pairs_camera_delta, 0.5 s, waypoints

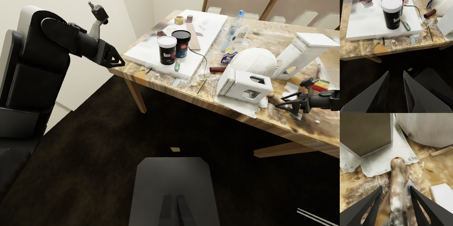R 578 -53 495, -41 -3 91, 77 -55 33, 61. L -193 -195 360, 38 -7 92, 82 49 -30, 32. Base. Camera 418, 0 -51 -86

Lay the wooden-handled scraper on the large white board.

R: position x=+0 y=-2 z=+3 rotation rx=+0.3 ry=-0.1 rz=+0.1 grip=-7 | L: position x=+0 y=+0 z=+0 rotation rx=+0.1 ry=+0.1 rz=+0.0 grip=+1 | base forward=+0 left=+0 turn_left=+0.0
